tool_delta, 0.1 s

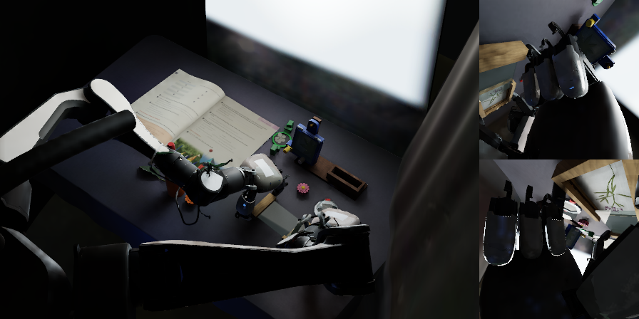R 207 1098 584, -19 97 17, -69 -1 -72, 76, tips 18 120 76, 20 18 85, 9 71 10, 26 66 -2, 39 65 -17. L 55 1097 727, 34 88 -33, 70 0 71, 77, tips 35 -115 79, 31 -10 84, 25 -66 19, 40 -65 2, 52 -63 -12. Camera 1119, 0 79 62, 100 0 0

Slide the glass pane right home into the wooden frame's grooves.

R502498498500499500455t500500500l500500500 L493500504499500499456t500500500i500500500
